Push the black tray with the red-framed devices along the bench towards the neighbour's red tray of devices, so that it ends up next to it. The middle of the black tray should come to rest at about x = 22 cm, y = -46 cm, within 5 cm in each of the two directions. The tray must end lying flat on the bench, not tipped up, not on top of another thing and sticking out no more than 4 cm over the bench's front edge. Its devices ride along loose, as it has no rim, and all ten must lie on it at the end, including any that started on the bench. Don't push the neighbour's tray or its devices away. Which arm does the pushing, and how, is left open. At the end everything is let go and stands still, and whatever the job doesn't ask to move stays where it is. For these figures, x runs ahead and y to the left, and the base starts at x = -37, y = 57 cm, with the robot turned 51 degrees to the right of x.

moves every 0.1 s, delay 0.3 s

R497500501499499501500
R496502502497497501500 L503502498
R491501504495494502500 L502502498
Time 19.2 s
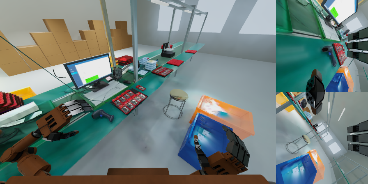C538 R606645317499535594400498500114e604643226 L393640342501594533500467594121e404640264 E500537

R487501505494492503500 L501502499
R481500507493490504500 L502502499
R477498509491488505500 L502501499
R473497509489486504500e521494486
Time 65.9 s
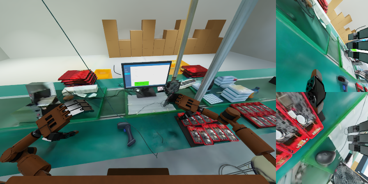C538 R586659377506600504501504400114e654618264 L393641338501594533499467594121e405641261 E500537

R482501460
R482501459
R492508467
R502517473
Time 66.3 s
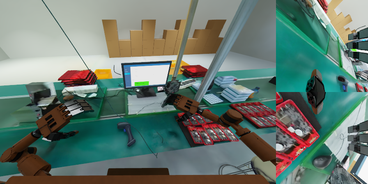C538 R579657366506600505502504400114e657618258 L393641338501594533499467594121e405641261 E500537

R504517485
R504515495
R502509499
R499502500
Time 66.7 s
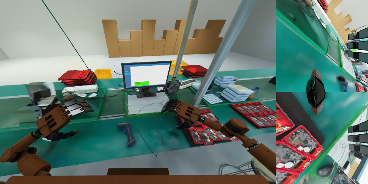C538 R577662355506600505502504400114e659619249 L393641338501594533499467594121e405641261 E500537

hold
hold
hold
R504500501
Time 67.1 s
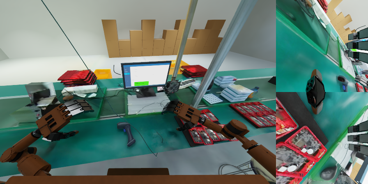C538 R578663355505600505502504400114e658620248 L393641338501594533499467594121e405641261 E500537

R509500501
R512500502
R513500502
R514500502
R515500502
R516500503
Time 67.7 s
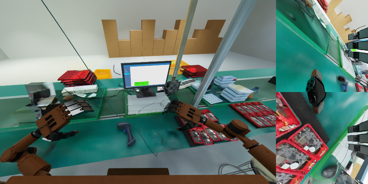C538 R581663356504600504503504400114e659619248 L393641338501594533499467594121e405641261 E500537

R516500503
R517500503
R517500503
R517500504
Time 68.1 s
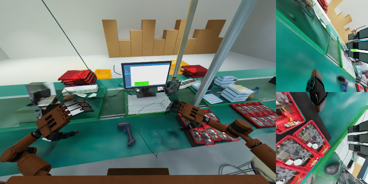C538 R587663357504600504503503400114e660618248 L393641338501594533499467594121e405641261 E500537

R517500504
R517500504
R518501503
R518500503
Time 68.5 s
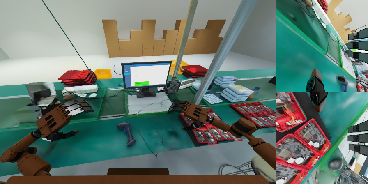C538 R594663358504600504503503400114e661617249 L393641338501594533499467594121e405641261 E500537

R517500503
R517500504
R517501504500501499500
R517501504
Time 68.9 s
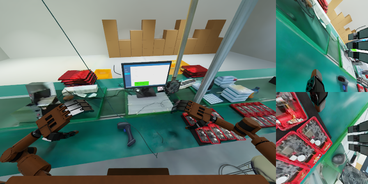C538 R600663359504600503503503400114e662616249 L393641338501594533499467594121e405641261 E500537

R517500503
R517500503
R517501503
R517501503
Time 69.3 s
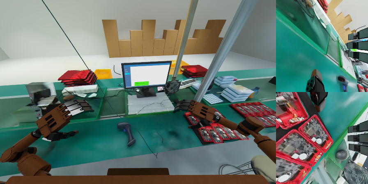C538 R607663360504600503502503400114e662615251 L393641338501594533499467594121e405641261 E500537

R517500504500501499500
R517500504
R517500503
R517501503
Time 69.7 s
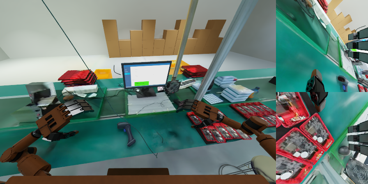C538 R614663361504600503502503400114e662614253 L393641338501594533499467594121e405641261 E500537

R517501503501501500500
R515501503
R512500503
R506500502
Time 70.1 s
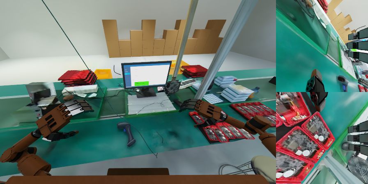C538 R621663363504600503501503400114e663613255 L393641338501594533499467594121e405641261 E500537

R503500501
hold
hold
R489498499
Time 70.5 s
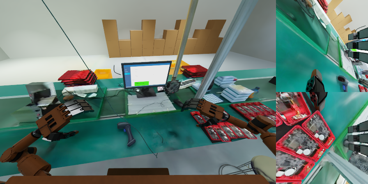C538 R624663364504600504501504400114e662613255 L393641338501594533499467594121e405641261 E500537

R478495497
R477482492
R479469488
R489464481
R497465474
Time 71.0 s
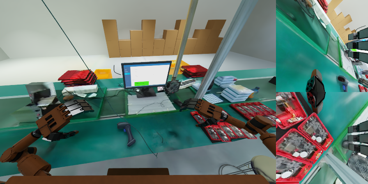C538 R618661362506600503500503400114e665612251 L393641338501594533499467594121e405641261 E500537

R500466470
R500465470
R501472477
R502481482
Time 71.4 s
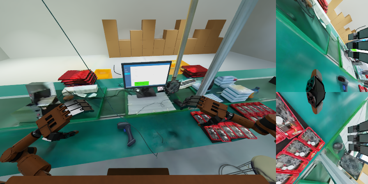C538 R615646353506600504500504400114e671604241 L393641338501594533499467594121e405641261 E500537

R501491490
R500498497
hold
hold
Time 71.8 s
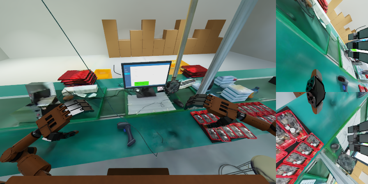C538 R616637345506600504499504400114e676596233 L393641338501594533499467594121e405641261 E500537

hold
hold
hold
hold
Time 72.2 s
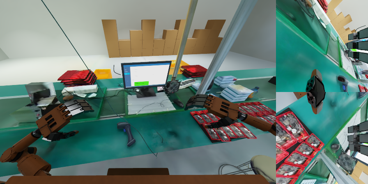C538 R616637345506600504499504400114e676595232 L393641338501594533499467594121e405641261 E500537

hold
hold
hold
hold
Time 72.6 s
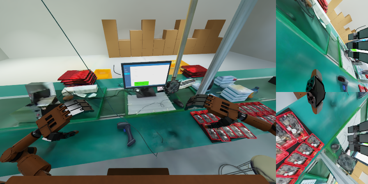C538 R616637345506600504499504400114e676595232 L393641338501594533499467594121e405641261 E500537

hold
hold
hold
